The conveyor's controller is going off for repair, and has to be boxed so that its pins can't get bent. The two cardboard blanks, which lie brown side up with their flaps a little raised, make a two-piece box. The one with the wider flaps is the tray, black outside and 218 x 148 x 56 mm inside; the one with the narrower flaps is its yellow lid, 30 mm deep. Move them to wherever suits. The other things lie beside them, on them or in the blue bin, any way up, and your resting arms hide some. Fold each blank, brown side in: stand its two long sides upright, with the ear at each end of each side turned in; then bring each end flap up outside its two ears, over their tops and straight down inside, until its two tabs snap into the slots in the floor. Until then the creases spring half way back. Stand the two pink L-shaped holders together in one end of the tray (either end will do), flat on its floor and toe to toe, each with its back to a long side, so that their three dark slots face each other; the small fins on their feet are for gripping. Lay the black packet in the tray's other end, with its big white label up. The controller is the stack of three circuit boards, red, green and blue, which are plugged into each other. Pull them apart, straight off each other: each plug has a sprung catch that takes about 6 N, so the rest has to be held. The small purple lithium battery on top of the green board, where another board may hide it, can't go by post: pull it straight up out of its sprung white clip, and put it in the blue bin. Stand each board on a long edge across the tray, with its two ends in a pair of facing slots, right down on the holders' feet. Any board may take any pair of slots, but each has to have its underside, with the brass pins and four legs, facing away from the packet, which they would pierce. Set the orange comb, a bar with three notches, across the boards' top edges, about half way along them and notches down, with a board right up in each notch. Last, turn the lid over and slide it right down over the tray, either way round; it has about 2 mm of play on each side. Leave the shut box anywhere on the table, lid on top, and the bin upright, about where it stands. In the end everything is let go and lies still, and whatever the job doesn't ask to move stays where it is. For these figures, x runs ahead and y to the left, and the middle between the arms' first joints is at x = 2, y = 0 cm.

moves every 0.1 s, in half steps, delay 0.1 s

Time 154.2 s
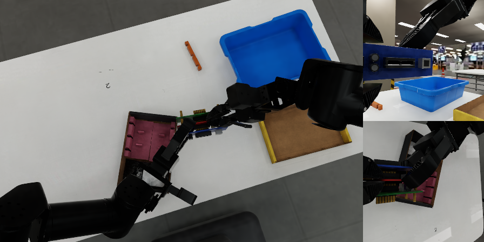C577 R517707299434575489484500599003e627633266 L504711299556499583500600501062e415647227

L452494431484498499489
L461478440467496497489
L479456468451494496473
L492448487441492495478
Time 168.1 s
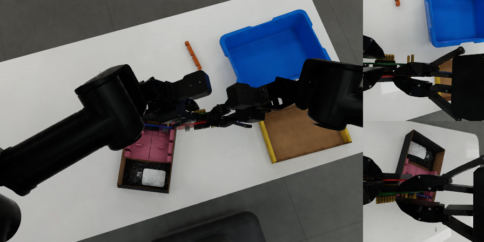C577 R517707299434575489484500599003e627633266 L506703303549587508518499402013e420627242

L504512499
L504512499
L506514502
L506518500
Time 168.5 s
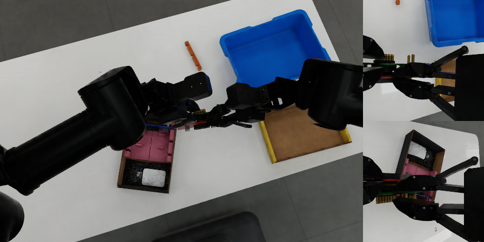C577 R517707299434575489484500599003e627633266 L507706304549587508518499402013e421628242

L504512499
L503506499
L503502499
L503502499
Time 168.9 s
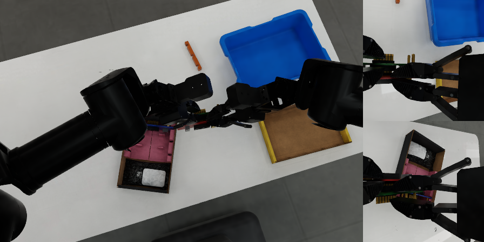C577 R517707299434575489484500599003e627633266 L507707304549587508518499402013e421629242

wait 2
L503502499498502499488
L501502498498502499488
L499500502500500500493
hold
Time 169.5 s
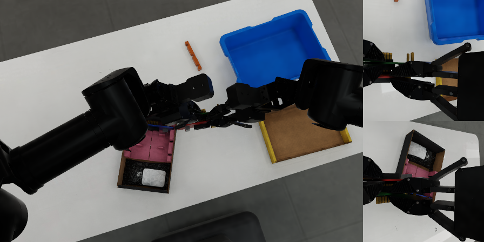C577 R517707299434575489484500599003e627633266 L508707303550586507517498402003e422629242

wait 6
L497500509
L496500518
L493500533
R497500495 L488500547
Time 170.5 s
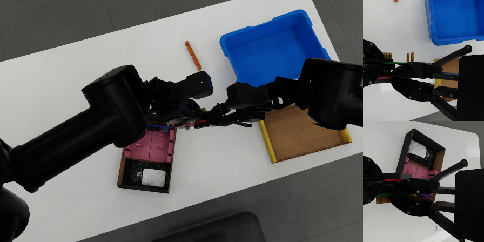C577 R517707300435575490484499599003e627633266 L508707305551586505516496401003e421629242

R496498492 L441496543501486496498
L409494518494476487498
L382492504492464480498
L386490493492462474498
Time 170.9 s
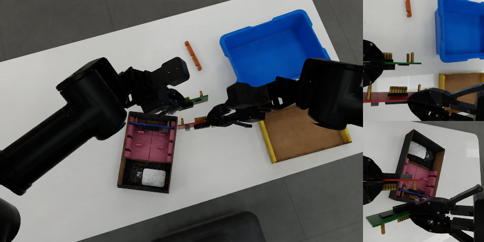C577 R517707299434575489484500599003e627633266 L491706312555583513532493406003e415630235

L407484488491454463498
L436478485491448453498e443544394
R463520490500508500498 L451482481491442453498e455546396
R428538482500518500498 L453490482487438458498
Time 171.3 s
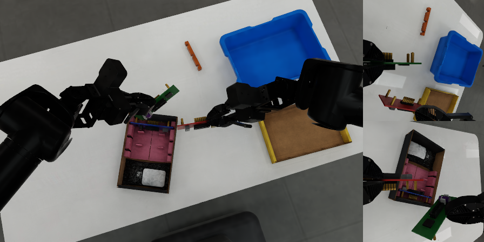C577 R514708300434575492487499599003e624636267 L475703310568565532561474425003e403635217

R410546467497520501498 L454492480483438463498
R414546473499520502498 L451492481482438464498
R417546478500518500498 L449496481479436470498
R421548484498518499498 L448500480474436476498
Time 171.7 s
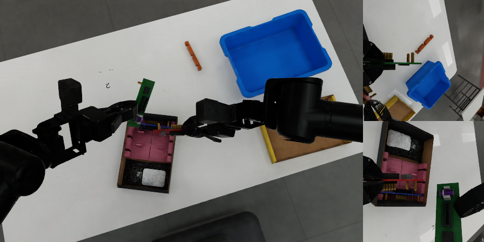C577 R496717294433574501501500600003e613647269 L463701308562555556578449464003e397638200

R429542493498516499498e433564492 L474498485486464487498
R437540498498512499498e439558488 L497498490497492495498
R441538501500512500498 L507496498
R442542504500512500498 L504496499
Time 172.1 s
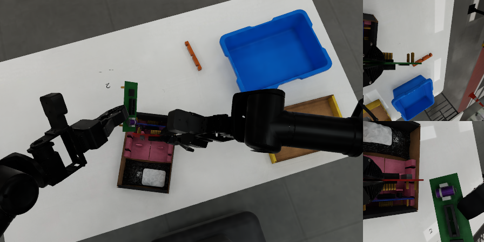C577 R483724292433574506509500600003e602656269 L460702306555556562580443480003e396638194

R467526504500506500498 L504496499
R494512504 L504496501
R506504506
R505504504
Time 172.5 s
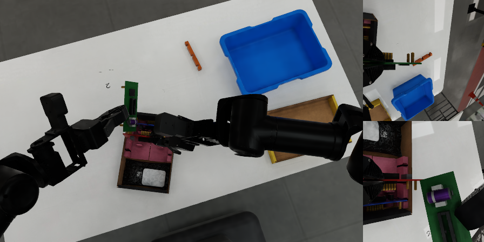C577 R477728292433574508512500599003e595661268 L460701306556555562579442480003e396638194

R505504504
R505504504
R505504504
R503502503
hold
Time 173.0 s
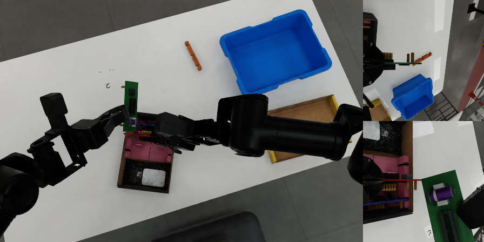C577 R477728292433574508512500599003e595660268 L460701306556555562579442480003e396638194

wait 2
R506502502
R511502504
R512502502500502500498
R505506497
